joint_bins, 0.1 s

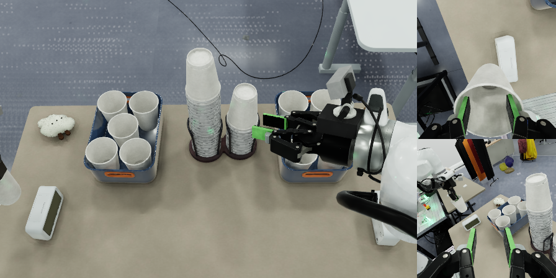R joints 21 -38 3 -139 81 140 -66, 424 -98 453, 43 86 -26, 80 -50 -33, 44. L joints -1 -19 15 -126 3 108 27, 442 518 236, 1 -2 -100, -23 -97 1, 56. Camera 0 -4 1058, 55 1 -83, 0 -100 -2

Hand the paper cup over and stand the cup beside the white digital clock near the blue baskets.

128 128 128 128 128 128 128 126 128 129 128 128 129 128 128 162
